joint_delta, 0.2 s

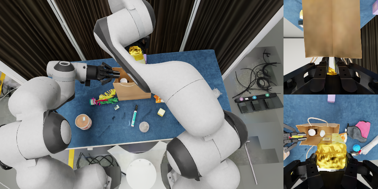R joints 34 6 -10 -85 -4 87 -21, 524 -22 470, -3 -11 -99, 2 -99 11, 50. L joints 19 12 -12 -126 -71 103 -88, 526 91 264, 2 -94 -34, 100 2 0, 12. Camera 54 -29 1165, 36 -1 -93, -6 -100 -1

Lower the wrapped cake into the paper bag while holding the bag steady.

R498501502502494500500499 L500504501498502504503499
